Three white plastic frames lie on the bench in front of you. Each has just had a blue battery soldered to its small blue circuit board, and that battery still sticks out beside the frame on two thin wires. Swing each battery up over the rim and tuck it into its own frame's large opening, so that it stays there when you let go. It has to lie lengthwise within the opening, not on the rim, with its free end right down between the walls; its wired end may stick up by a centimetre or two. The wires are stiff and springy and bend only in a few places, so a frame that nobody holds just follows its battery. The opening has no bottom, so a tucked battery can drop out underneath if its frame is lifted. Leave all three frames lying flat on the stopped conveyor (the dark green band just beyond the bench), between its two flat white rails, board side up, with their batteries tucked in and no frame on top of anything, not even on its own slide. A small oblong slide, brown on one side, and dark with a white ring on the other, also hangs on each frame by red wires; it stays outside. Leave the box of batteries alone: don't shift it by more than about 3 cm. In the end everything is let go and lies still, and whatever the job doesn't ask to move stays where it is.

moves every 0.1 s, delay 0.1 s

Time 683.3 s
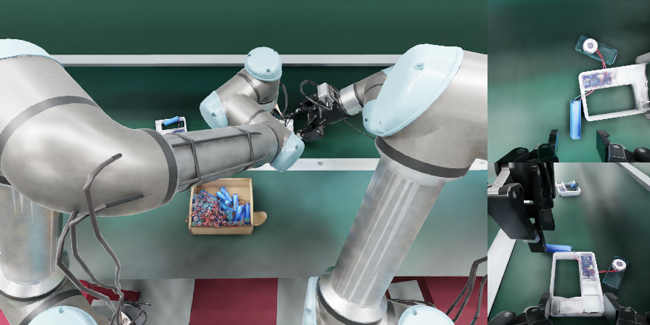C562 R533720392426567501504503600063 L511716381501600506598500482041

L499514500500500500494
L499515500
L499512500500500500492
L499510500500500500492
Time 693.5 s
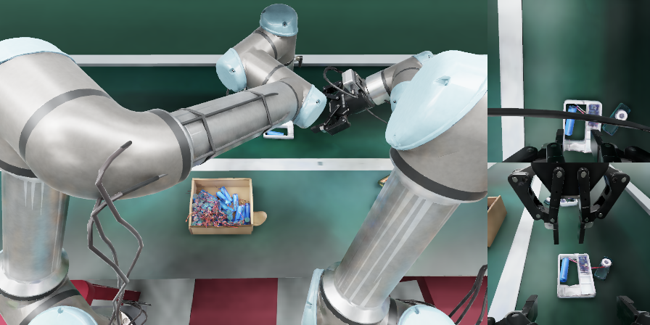C562 R548706390426567503507503600087 L522703390506600496499504600033

R601506454500512498500
R606506440500513498500
R606506426500514499500
R583505438500512499500
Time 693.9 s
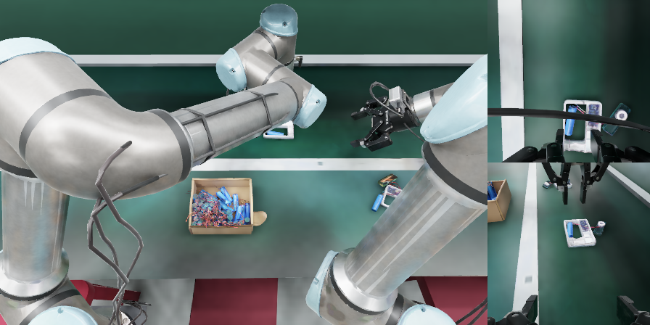C562 R575707379428569512518502598087 L522703390506600496499504600033

R584505424500513499500
R579505413501514500500
R577505402501515500500
R568505396502516501500
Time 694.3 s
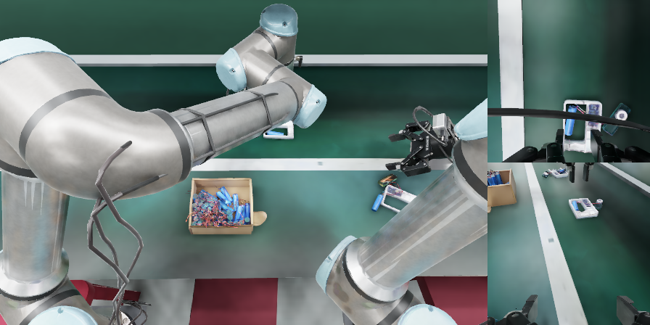C562 R597708361431569520529502596087 L522703390506600496499504600033

R555504399502515502500
R540503410502514502500
R526502426502511502500
R516501446502508502500
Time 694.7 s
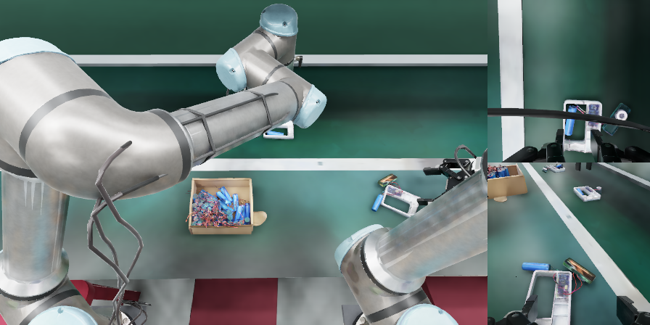C562 R612710338433568529541501591087 L522703390506600496499504600033

R508500465502505501500
R504500480501503500500
R502500489
R501500494
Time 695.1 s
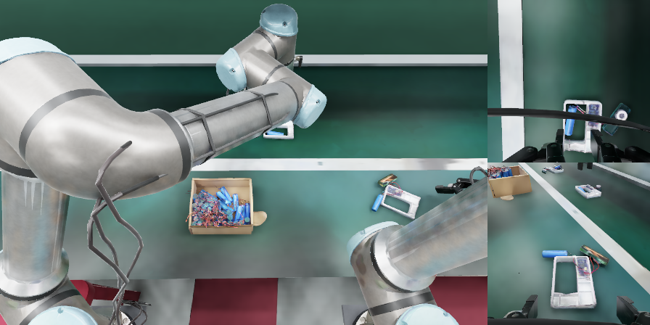C562 R615710328434567534546500589087 L522703390506600496499504600033

R500500497
hold
hold
hold
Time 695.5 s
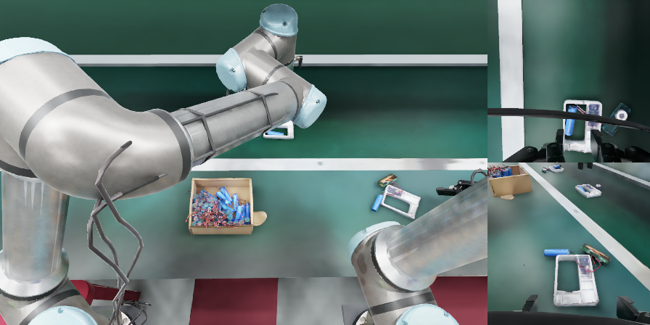C562 R615710327434567534546500589087 L522703390506600496499504600033

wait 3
R496504502500500501492
R493509505500499501492
R489513507500499501492
R487516509
R486517509
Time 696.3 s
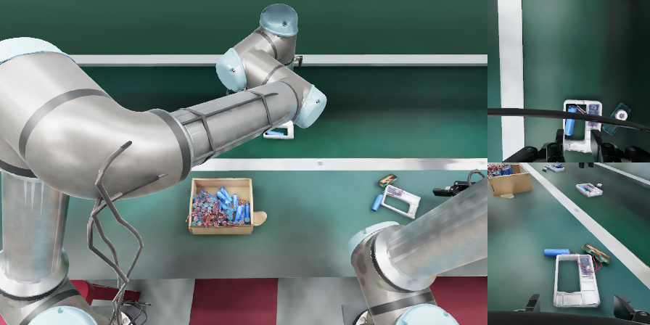C562 R614711327434567534546500589081 L522703390506600496499504600033

R485517510
R487515508
R490515506
R494515504
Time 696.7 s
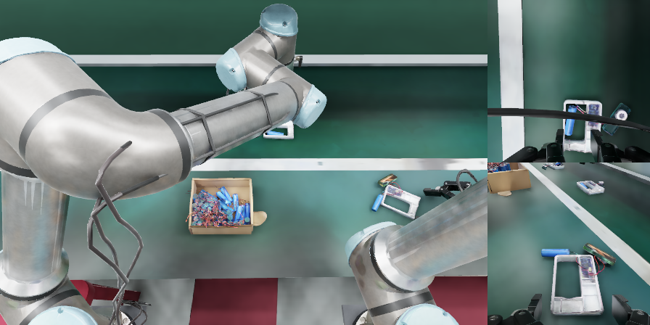C562 R611715329434567534545500589079 L522703390506600496499504600033

R496511502
R498508501
R499505501500499500471
R499502501500499500471
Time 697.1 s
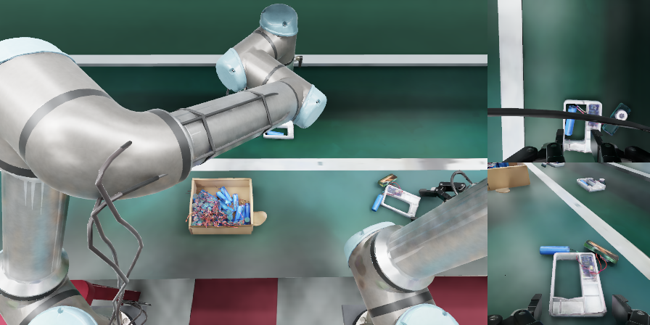C562 R610718330434567534545500589079 L522703390506600496499504600033

R499501501500500500471
hold
R500498500500500500481
R500495500500500500487
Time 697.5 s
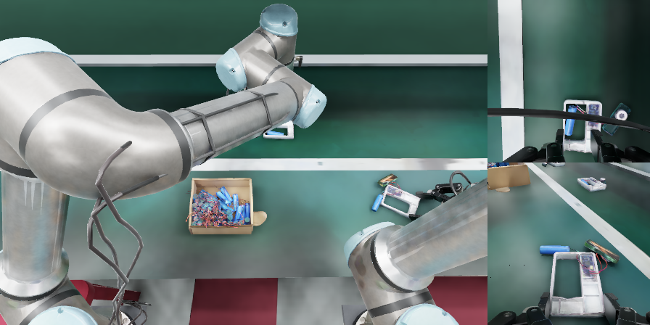C562 R610718330434567533545500589063 L522703390506600496499504600033

R500475500500500500487
R500456500500500500487
R501438500
R500427500
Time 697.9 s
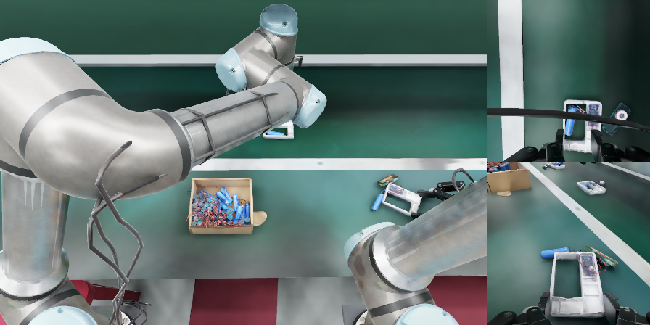C562 R609714330434567533545500589063 L522703390506600496499504600033

R500441500
R500458500
R500476500
R500487500
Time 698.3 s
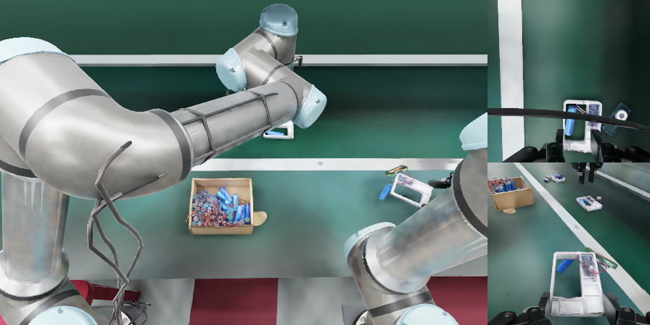C562 R610700330434567533545500589063 L522703390506600496499504600033

R500494500
R500497500
hold
hold
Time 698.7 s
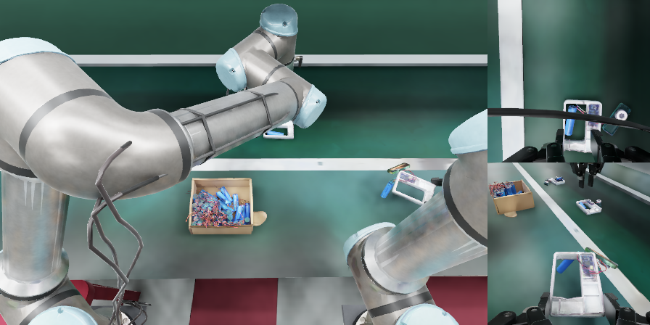C562 R609697330434567533545500589063 L522703390506600496499504600033

R500502500
R500502500
R500502504500499500490
R498502515500496500490
R495501532499492500490
R490501553499488500490
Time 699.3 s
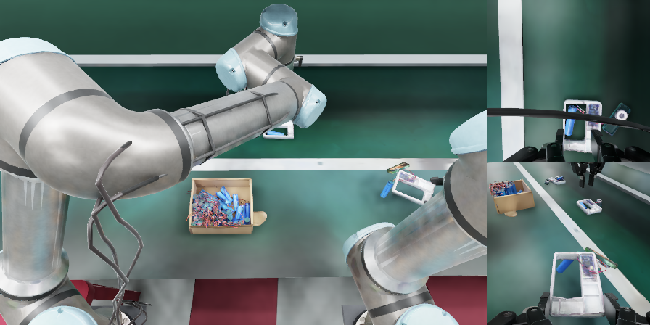C562 R609697331433567533544500590063 L522703390506600496499504600033

R481503573499483500490
R467506591498480500490
R451510605498477501490
R434514611498476501490
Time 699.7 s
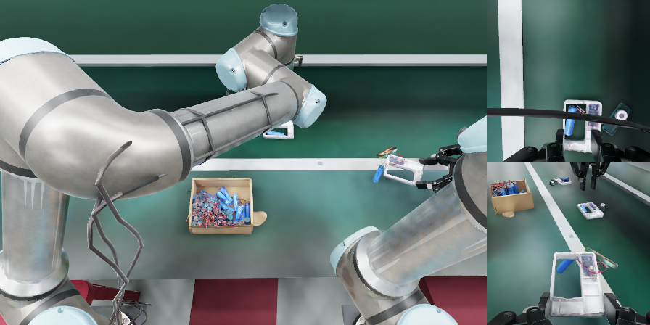C562 R605698347430567523532501595063 L522703390506600496499504600033

R444512586499481501490
R434514582499482501490
R429515574499483501490
R428515566499485501490
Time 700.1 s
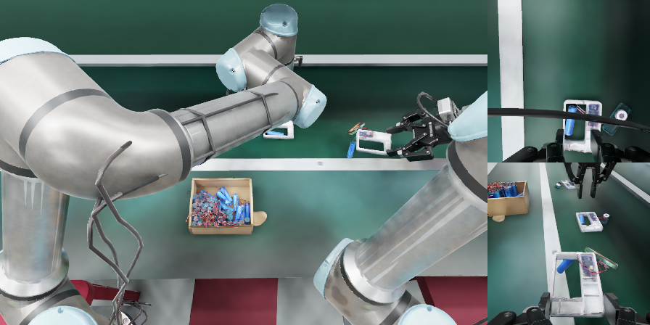C562 R591701369427567509515502599063 L522703390506600496499504600033

R438513553499487501490
R456509535500492500490
R473506521500495500490
R485503511
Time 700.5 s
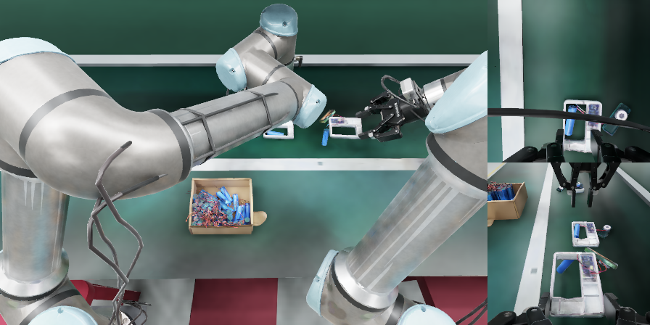C562 R576704383426567501504503600063 L522703390506600496499504600033

R493501505
R497500502
R499500501
hold
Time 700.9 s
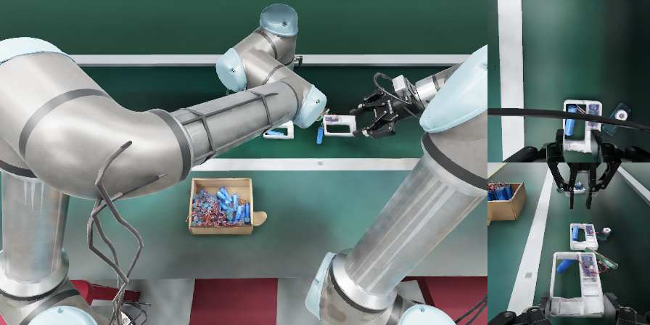C562 R574704384426567500502503600063 L522703390506600496499504600033

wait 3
R501505503
R501510506
R502515509
R502517511
R502518512
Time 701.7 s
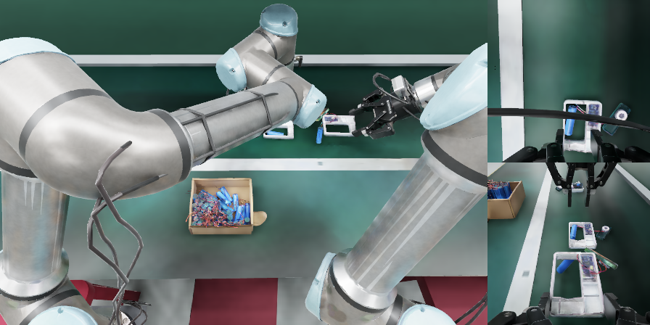C562 R574706386426567500502503600063 L522703390506600496499504600033

R502516510
R502515509
R502514508
R501513508
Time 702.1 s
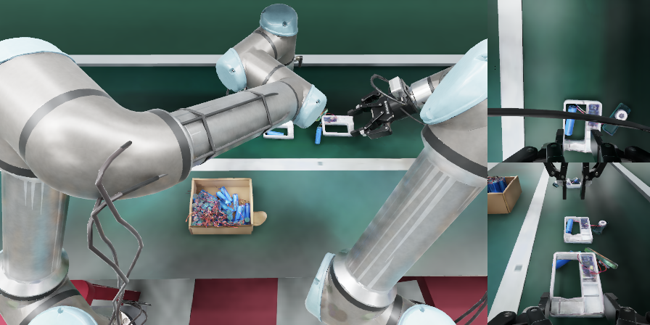C562 R574710388426567500502503600063 L522703390506600496499504600033

R501512508
R501511507
R501510506
R502509506
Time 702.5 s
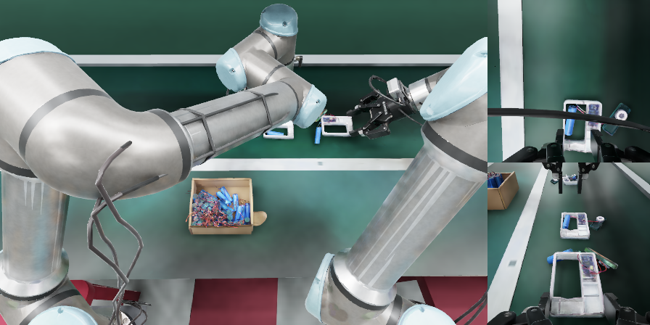C562 R574713390426567500502503600063 L522703390506600496499504600033

R502509505
R501508505
R501507504
R501506504
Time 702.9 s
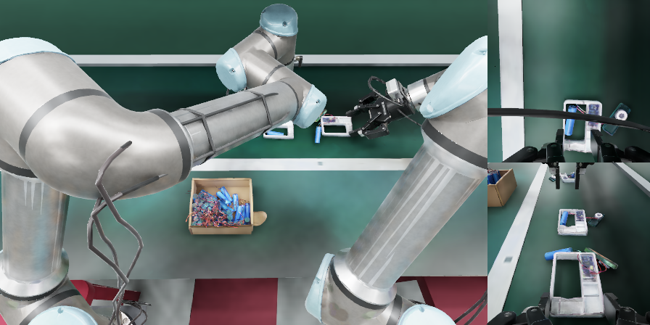C562 R575715391426567500502503600063 L522703390506600496499504600033

R501505503
R501505502
R500505501
R500505501
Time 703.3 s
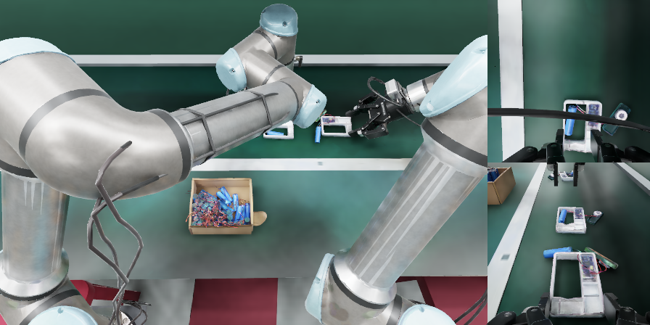C562 R575717392426567500502503600063 L522703390506600496499504600033

R500504501
R500504501
R500504500
R500504500
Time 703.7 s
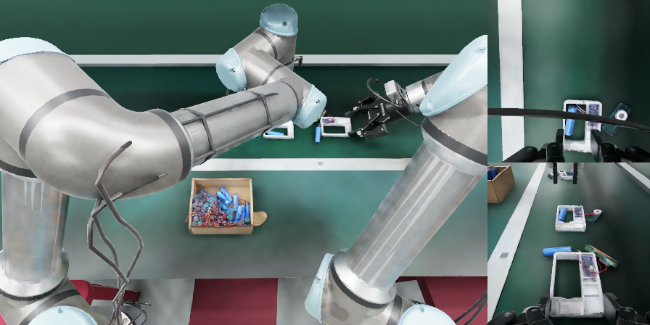C562 R575718392426567500502503600063 L522703390506600496499504600033

R500504500
R500505500
R500505500
R500505500
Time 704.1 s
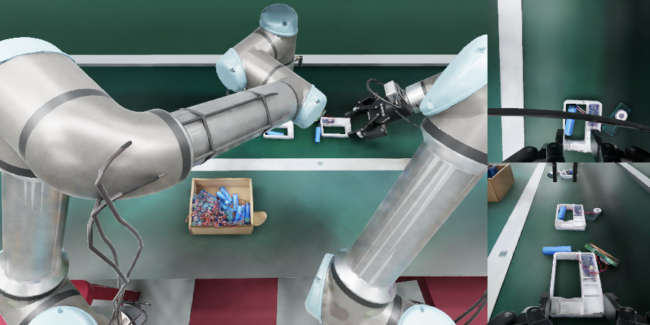C562 R575719392426567500502503600063 L522703390506600496499504600033

R500504500
R499503500
R499502500
hold
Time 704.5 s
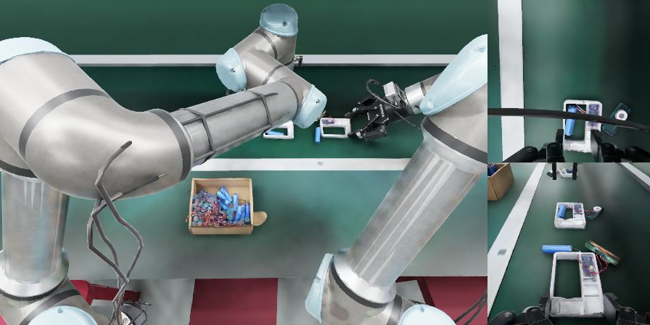C562 R575720392426567500502503600063 L522703390506600496499504600033

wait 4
L501500500500501500500
L503501499500505500500
L507502499501510500500
L511503498501516500500
L515506497502523501500
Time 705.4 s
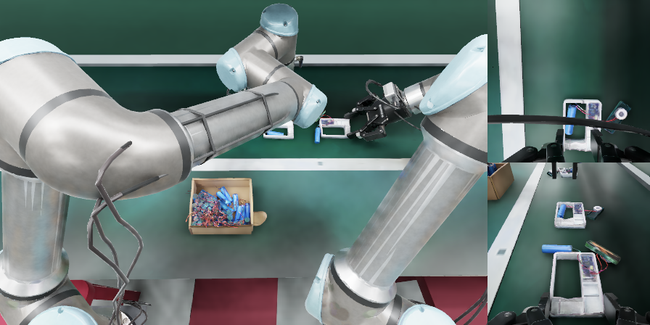C562 R575720392426567500502503600063 L522703389506600496503504600033

L519508496503530501500
L523509496504536501500
L527510495504541501500
L530511494505545501500
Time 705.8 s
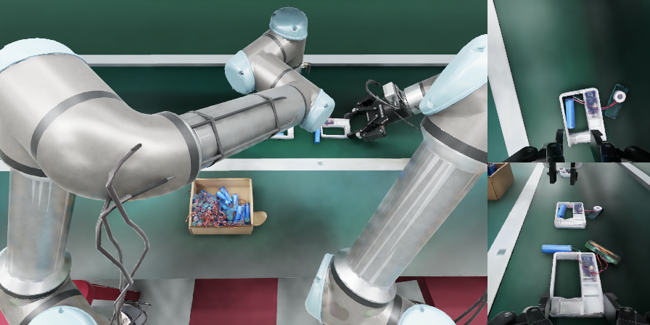C562 R575720392426567500502503600063 L526704389505600497526502597033

L532512493505548501500
L534513492505551501500
L535513491505553501500
L536513491505554502500
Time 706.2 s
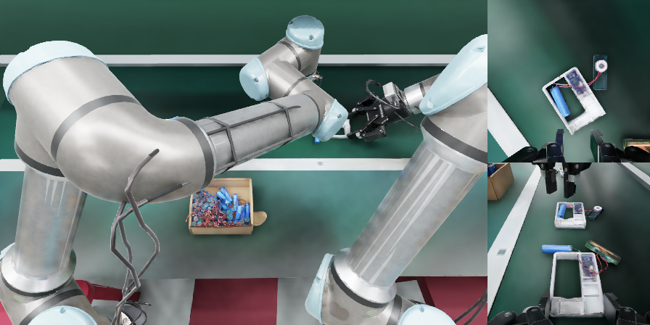C562 R575720392426567500502503600063 L534707387503600500561498579033

L535513490505554502500
L535513490504552502500
L533512489504550502500
L532512489504547503500
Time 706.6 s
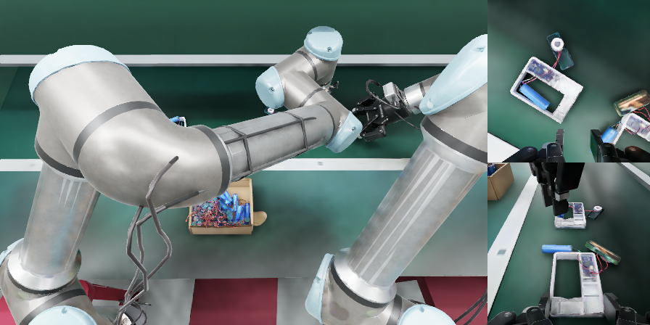C562 R575720392426567500502503600063 L542709385502600502589497545033

L529511490504544503500
L526510491503539503500
L522509492503534502500
L518507493502527502500
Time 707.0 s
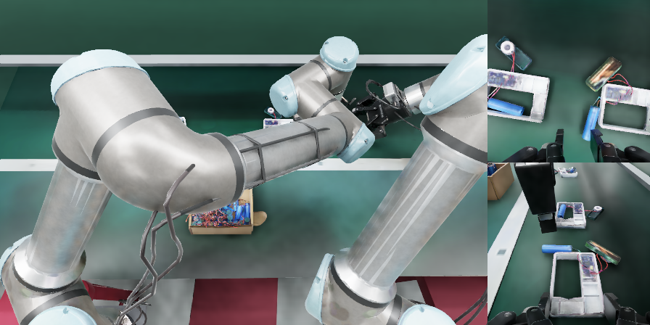C562 R575720392426567500502503600063 L549712383501600505600498509033

L513506495501519501500
L509504497501512501500
L505503498501507501500
L503502499500504500500
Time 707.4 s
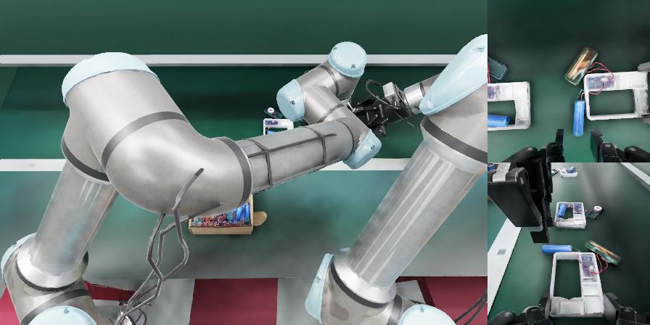C562 R575720392426567500502503600063 L553713381501600506600500491033

L502502500
L501502500
hold
hold
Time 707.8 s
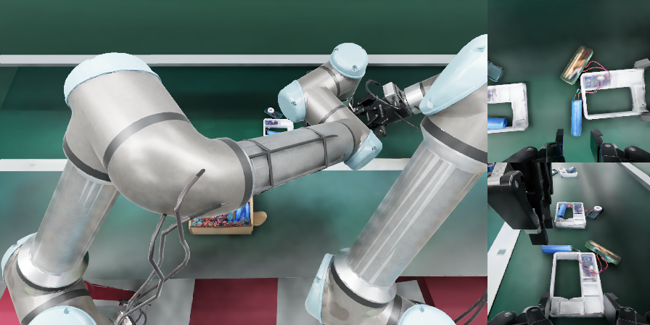C562 R575720392426567500502503600063 L553713381501600506599500488033

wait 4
L500505500
L500511500500501500500
L500517499
L500520499
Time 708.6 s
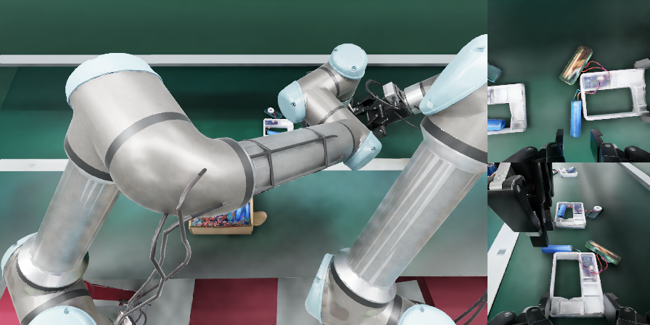C562 R575720392426567500502503600063 L553714381501600506599499488033

L499520499
L499519499
L499515499500501500492
L500511499500501500492
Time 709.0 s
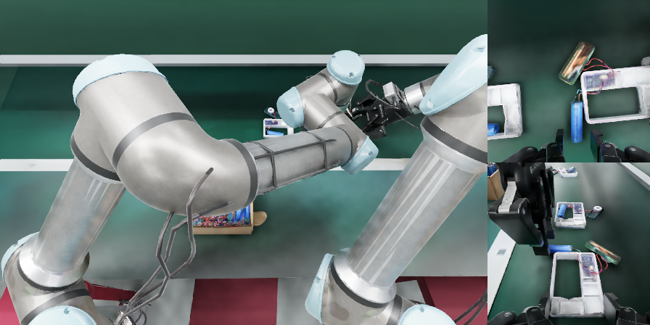C562 R575720392426567500502503600063 L553719381502600506599499487033

L500507499500501501466
L500504499500501501466
L500502499500501500473
L500501499500501500474
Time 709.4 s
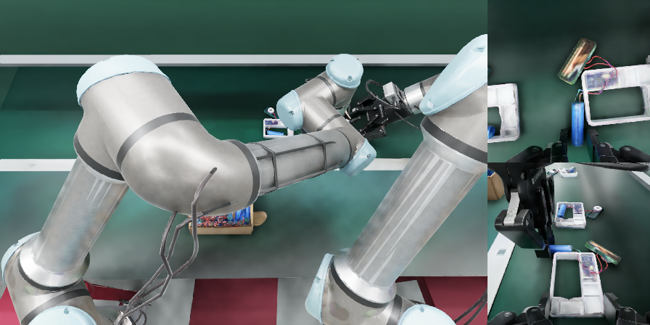C562 R575720392426567500502503600063 L553721381501600506599499487019

L500499499498501499487
L500498499496500498487
L499495500488500496487
L499492502481500494490
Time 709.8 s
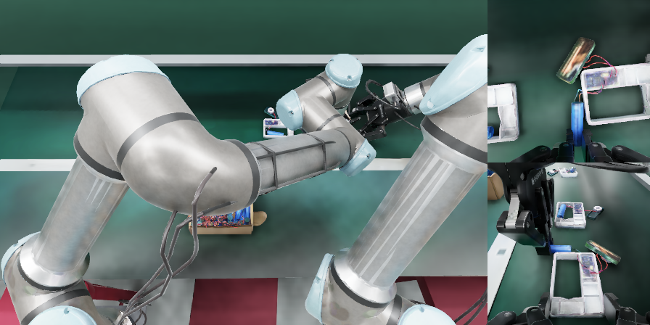C562 R575720392426567500502503600063 L553721381502600504599498486012

L499489504476499493490
L499487505472499492490
L500486506470497493490
L500485507469495493490
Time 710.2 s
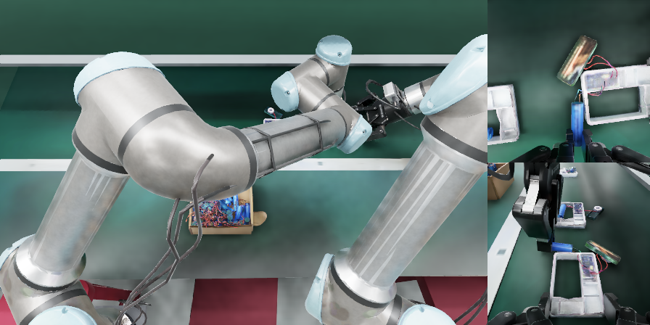C562 R575720392426567500502503600063 L553719381508599486599490487013

L501485507468493495490
L502484507468491496490
L503485507469489497490
L504485507470487498490
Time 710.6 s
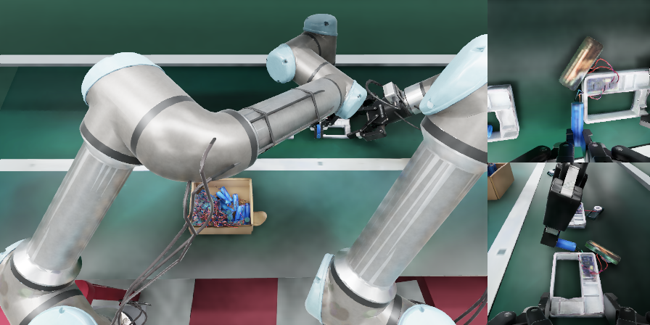C562 R575720392426567500502503600063 L554715383514591461598483495012

L505486507471485499490
L506487507472483499490
L507488507473481500490
L507489507474479500490
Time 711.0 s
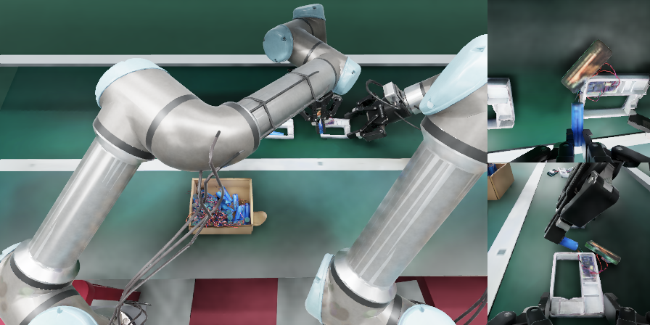C562 R575720392426567500502503600063 L555712384521579442598482511012

L508491507476477501490
L509492507478475501490
L509493506481473502490
L510495505484472503490
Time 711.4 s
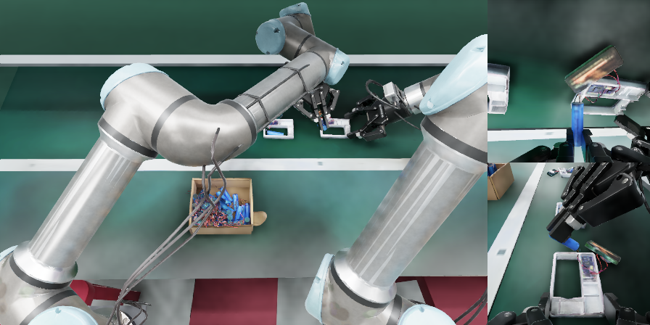C562 R575720392426567500502503600063 L557710386533566433594486532012

L511497503487471505490
L511496502491470507490
L512497501494470510490
L512498501497470512490
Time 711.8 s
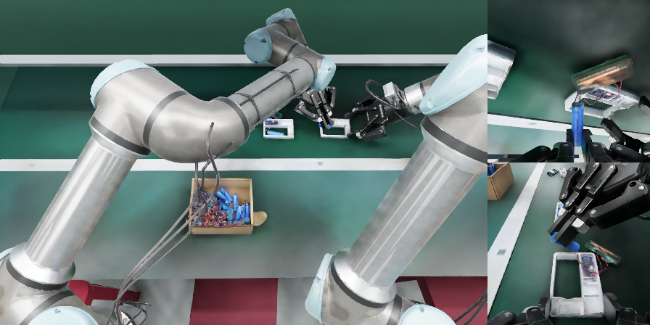C562 R575720392426567500502503600063 L560710387547560435583494555012

L513499500499470514490
L513500500501471516490
L513502500503472517490
L513503501504473519490
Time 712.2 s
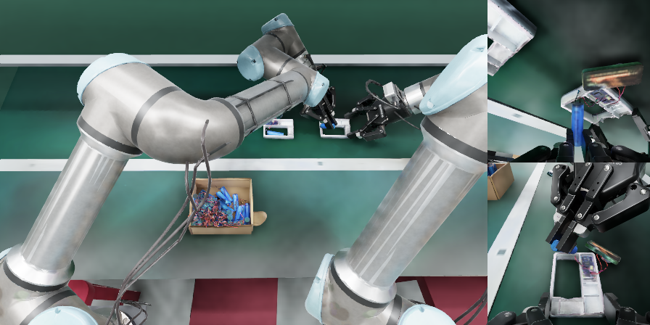C562 R575720392426567500502503600063 L563710387555565447568504574012

L513504501506475520490
L512505502507476522490
L511506502508478523490
L510507503509479524490
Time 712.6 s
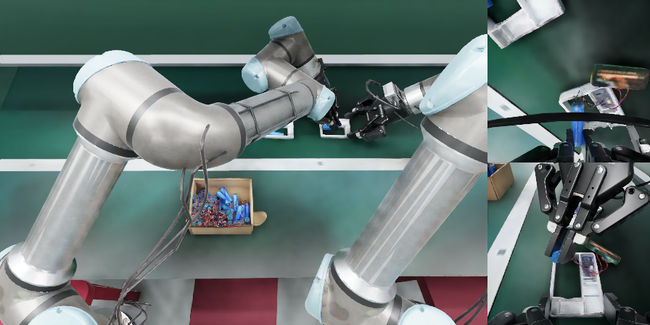C562 R575720392426567500502503600063 L567712387552576461550510586012

L509507503510480525490
L508508503511481525490
L507508504511481525490
L506508504512482525490
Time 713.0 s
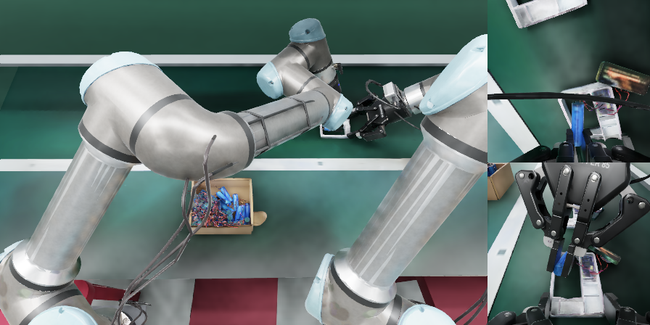C562 R575720392426567500502503600063 L569714387541588475532512594012

L505509505513482525490
L504509505513482525490
L503506504510486519490
L502504503507491513490
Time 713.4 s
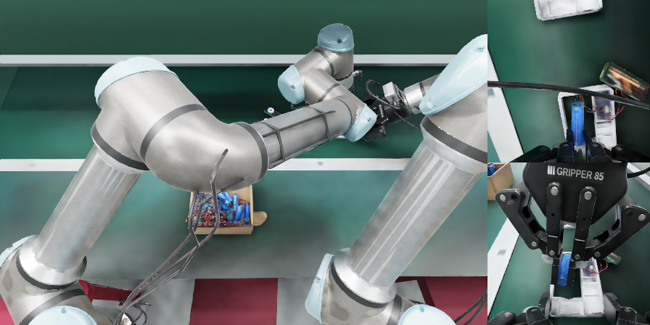C562 R575720392426567500502503600063 L570717388524596489516508598012

L501502502504495508514
L500500501502497504513
L500499501501498502513
L500498501501499501513
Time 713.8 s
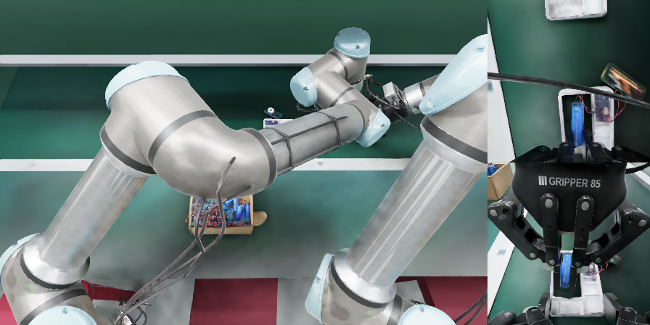C562 R575720392426567500502503600063 L571717389516599494510504599016

L500488501500499500508
L500478500
L487459502500500500540
L475442503500500499540
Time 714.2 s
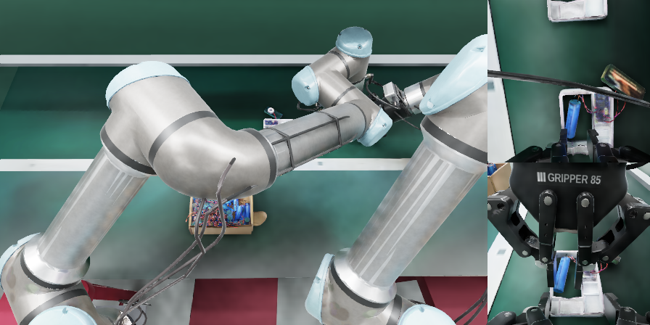C562 R575720392426567500502503600063 L571716389515599494509504600026

L476450503500500499540
L480463503500500499540
L487478501500501499540
L493488501500501500529
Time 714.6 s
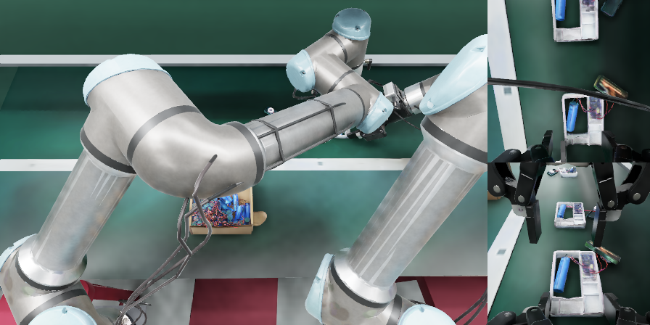C562 R575720392426567500502503600063 L566705390515599495509504600062

L496494500500501500520
L498496500500500500520
L499497500500500499507
hold
